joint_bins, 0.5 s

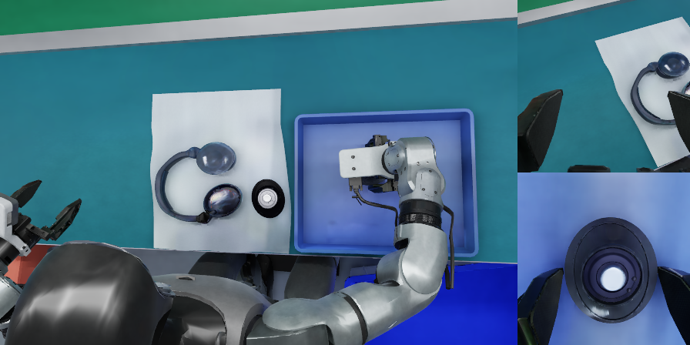R joints -36 -50 28 37 -15 -19 70, 241 -240 16, -2 32 -95, 100 8 0, 68. L joints 16 39 75 -50 -14 77 -84, 154 286 227, 75 -29 -60, -33 -94 3, 82. Camera 155 -192 850, 8 20 -98, 5 -98 -20

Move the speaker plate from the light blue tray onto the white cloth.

146 98 108 32 149 199 157 162 128 128 128 128 128 128 128 255
